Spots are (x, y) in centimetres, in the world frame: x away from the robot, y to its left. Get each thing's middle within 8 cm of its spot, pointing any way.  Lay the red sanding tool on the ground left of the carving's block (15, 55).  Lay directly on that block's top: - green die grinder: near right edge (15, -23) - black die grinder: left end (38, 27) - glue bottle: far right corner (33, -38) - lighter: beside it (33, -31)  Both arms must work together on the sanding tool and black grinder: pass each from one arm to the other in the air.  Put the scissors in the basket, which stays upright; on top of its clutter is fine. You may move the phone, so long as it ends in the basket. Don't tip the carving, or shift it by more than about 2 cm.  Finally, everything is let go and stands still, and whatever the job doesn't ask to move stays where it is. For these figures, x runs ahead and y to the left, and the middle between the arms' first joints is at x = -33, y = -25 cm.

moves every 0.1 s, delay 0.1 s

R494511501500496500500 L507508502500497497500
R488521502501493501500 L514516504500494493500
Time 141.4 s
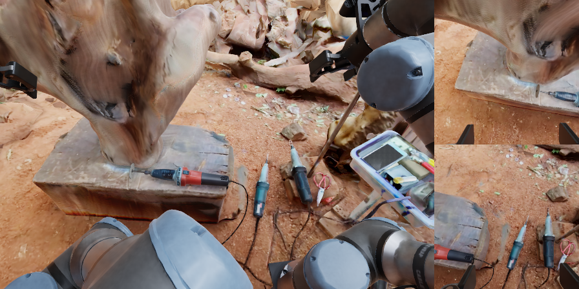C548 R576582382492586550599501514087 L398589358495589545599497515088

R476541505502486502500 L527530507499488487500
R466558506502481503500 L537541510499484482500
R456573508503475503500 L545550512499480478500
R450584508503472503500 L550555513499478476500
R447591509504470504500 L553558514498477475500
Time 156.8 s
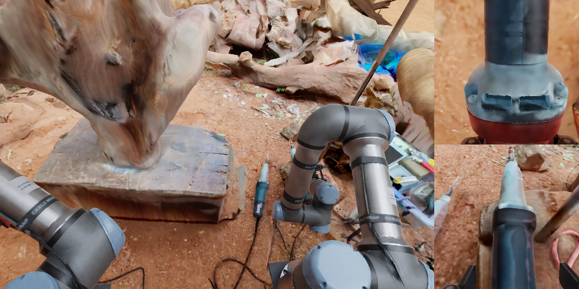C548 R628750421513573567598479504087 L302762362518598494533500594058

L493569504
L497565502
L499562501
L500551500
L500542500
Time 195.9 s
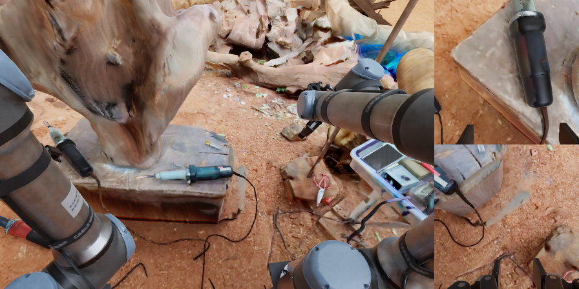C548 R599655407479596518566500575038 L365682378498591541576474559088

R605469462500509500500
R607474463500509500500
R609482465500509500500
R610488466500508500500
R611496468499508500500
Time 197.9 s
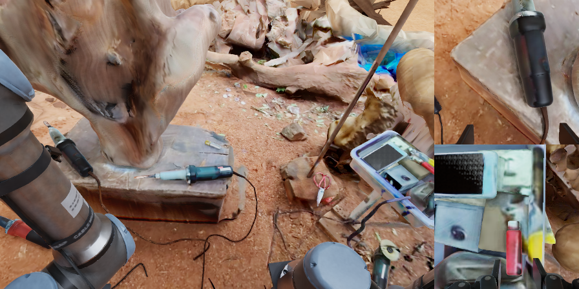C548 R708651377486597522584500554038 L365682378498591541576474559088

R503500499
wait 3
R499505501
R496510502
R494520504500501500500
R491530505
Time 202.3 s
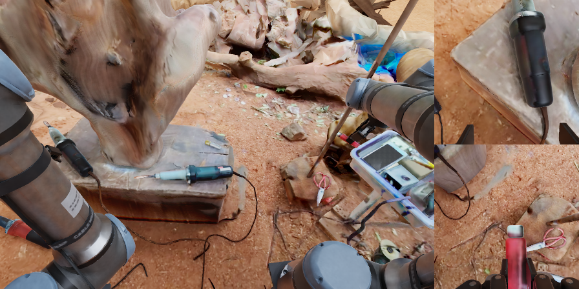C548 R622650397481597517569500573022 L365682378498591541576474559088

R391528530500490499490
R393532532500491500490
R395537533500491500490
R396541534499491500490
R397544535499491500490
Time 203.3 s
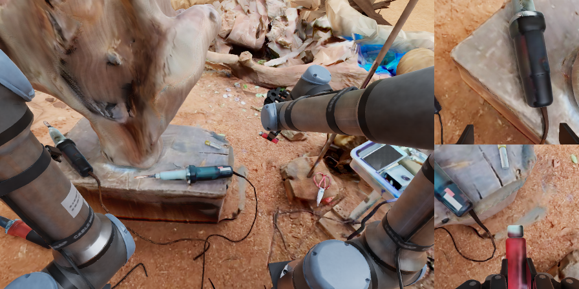C548 R560673418480597513554500584022 L365682378498591541576474559088

R399549537500492500490
R399549537500492500490
R400549538500492500490
R400549538500492500490
R401552536500493500490
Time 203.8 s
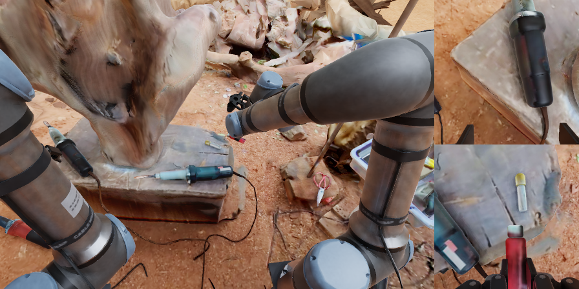C548 R530687429479597511547500589022 L365682378498591541576474559088

R402555534500493500490
R409556530500495500490
R417557526500497500490
R435555520
R450553514
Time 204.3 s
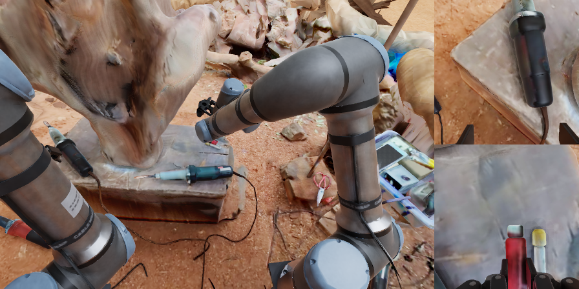C548 R503704438478597510542500591022 L365682378498591541576474559088

R468545509
R481538505
R490529503
R495523502
R497516501
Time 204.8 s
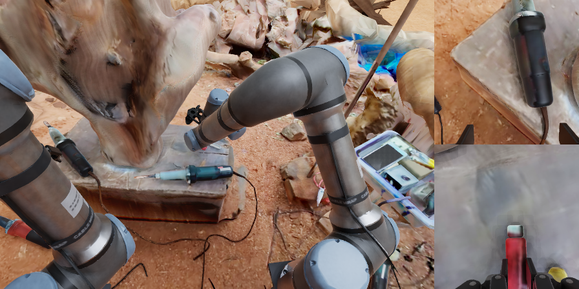C548 R495716440478597509541501591022 L365682378498591541576474559088

R498510501
R499505501
R499502501
R499501501500500500516
R499500501500500500516
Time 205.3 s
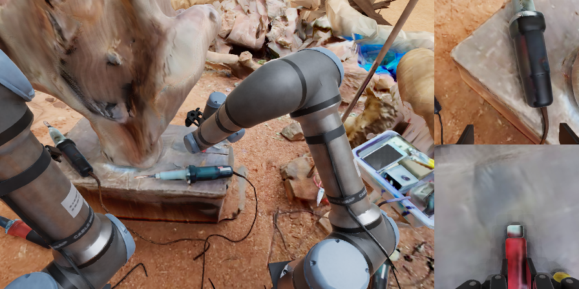C548 R495718440478597509541501591022 L365682378498591541576474559088

R499500501500500500516
R500501501500500500516
R500501500500500500511
hold
hold
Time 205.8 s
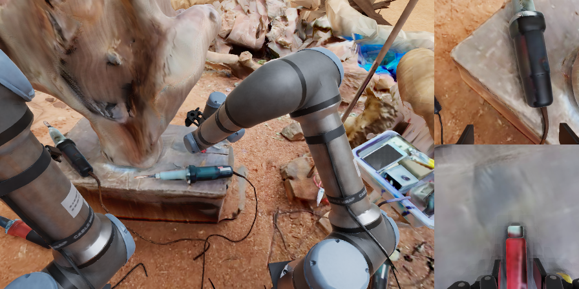C548 R495718440478597510541500591038 L365682378498591541576474559088

R502493499
R503485499
R508468497
R513453495
R533452493502506501506
R551456490504511502506
R574470488506518504506
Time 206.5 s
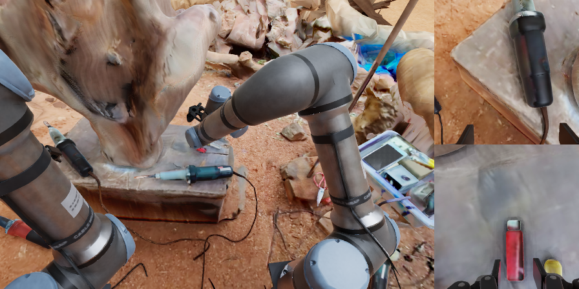C548 R499708438478597510543500590038 L365682378498591541576474559088

R590483488508524505505
R601492487509528506500
R607498486510530507500
R610504485510531506500
R611508483511531506500
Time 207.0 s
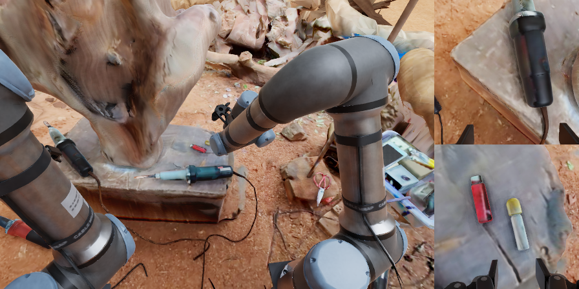C548 R527704435477594525565496576044 L365682378498591541576474559088

R610515481511531504500
R609521479511531503500
R607531476511531501500
R604539473511531500500
R600547471511530498500
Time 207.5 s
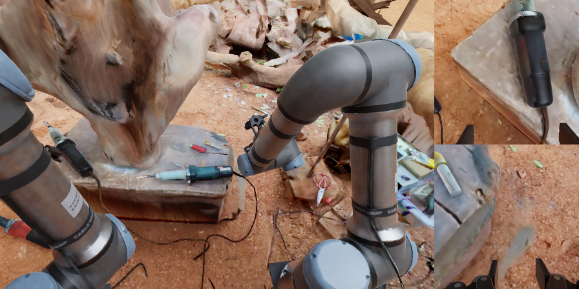C548 R560710430484590542586492550043 L365682378498591541576474559088

R597552469510530497500
R594556468510529496500
R593559467510529495500
R592560466510529495500
R592561465510529495500
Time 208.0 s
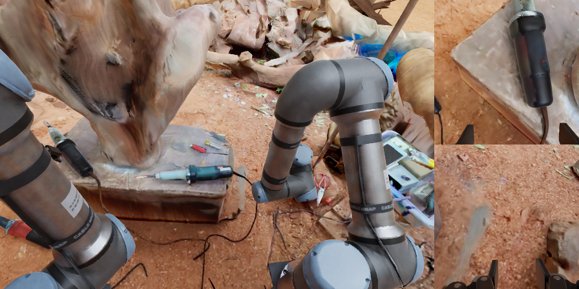C548 R588727421502585553597484521043 L365682378498591541576474559088

R592560465509529496500
R592560464509529496500
R593557463509530499500
R593555462508531502500
R590549461508530506500
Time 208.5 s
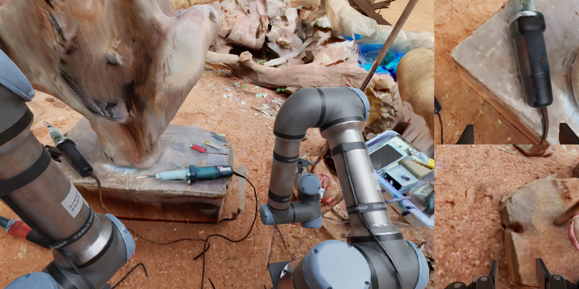C548 R619746410523579557597481486043 L365682378498591541576474559088

R586543461507529510500
R576536465506525511500
R566529469505522512500
R551522475504517510500
R539516481503514508500
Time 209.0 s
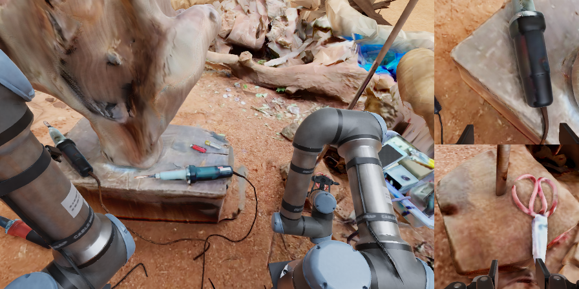C548 R639756401529578555592492463043 L365682378498591541576474559088

R526511487502509505500
R515507492501506503500
R508504496501503502500
R504502498
R502501499
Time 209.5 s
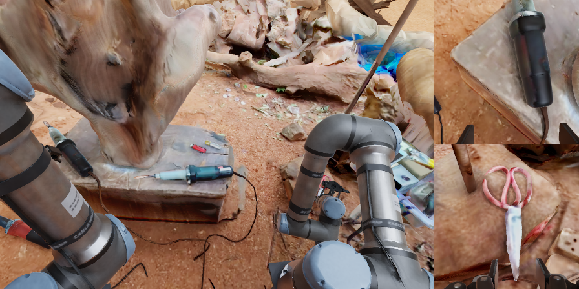C548 R645759398530579554590497456043 L365682378498591541576474559088

hold
hold
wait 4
R501505502
R501509505
R503517510
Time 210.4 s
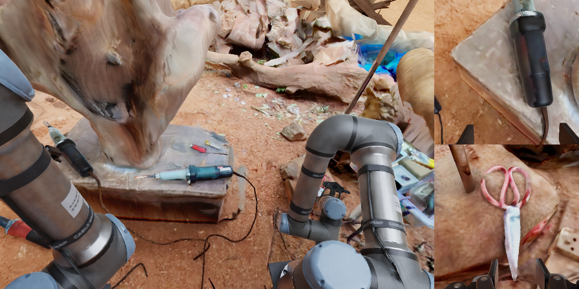C548 R646759398530578554589497455043 L365682378498591541576474559088

R505525515
R508528518
R509530519
R509526516
R507522514
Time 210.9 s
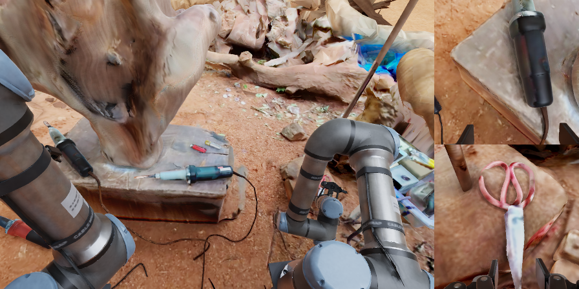C548 R648767403530578554589497455043 L365682378498591541576474559088

R505515509499501500493
R503509505499501500493
R501505502499501500481
R501502501499500500481
R500501500500500500463
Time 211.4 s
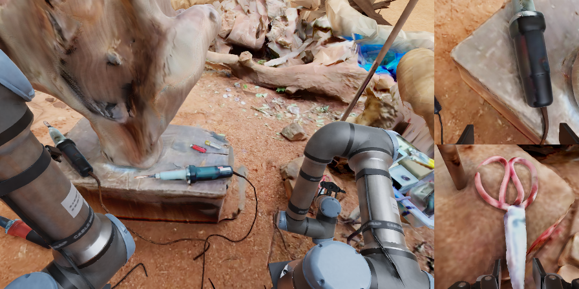C548 R649770405530579554589497454031 L365682378498591541576474559088

R499500500500500500463
R499500500500500500474
R499499500500500499476
R499499500500500499479
R499499500500500499479
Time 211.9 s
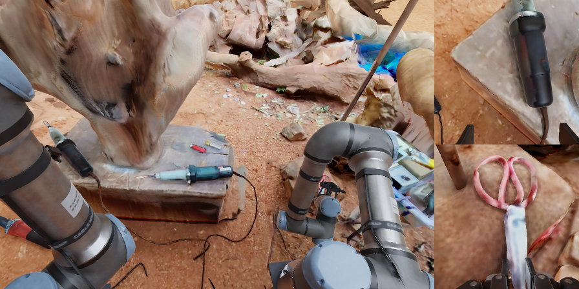C548 R649770405530579554589497454021 L365682378498591541576474559088

R500500499500500500479
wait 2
R498494495499500498490
R496487491498500496490
R489473484497499492490
R483460480496499489490
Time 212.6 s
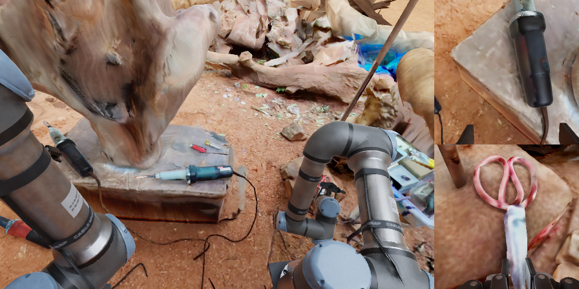C548 R648769403532579553589495454021 L365682378498591541576474559088

R465452482496498489490
R449448486495497489490
R433442493495496492490
R422437499495495494490
R422426505496494498490
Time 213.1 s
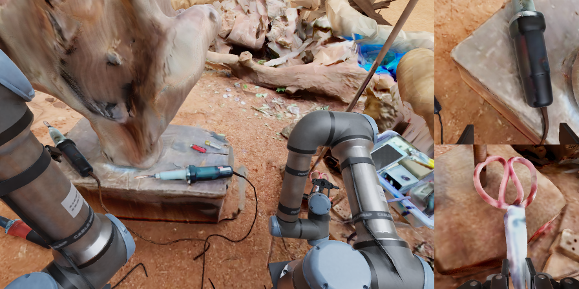C548 R635754399538578550589483457021 L365682378498591541576474559088

R426417509496493501490
R434408511496493505490
R440402513497493507490
R449396511497494508490
R455393508497494509490
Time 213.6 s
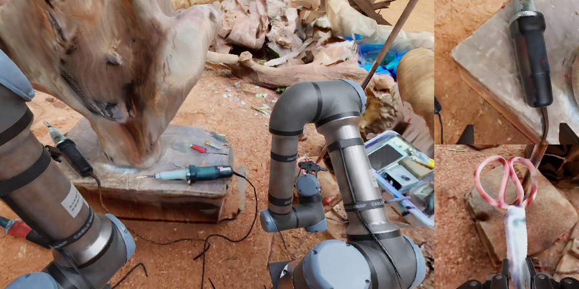C548 R614728403533581549592485464021 L365682378498591541576474559088

R466390503497495509490
R475387499498495508490
R487386493499496508490
R496385488499497507490
R507386483500498506490
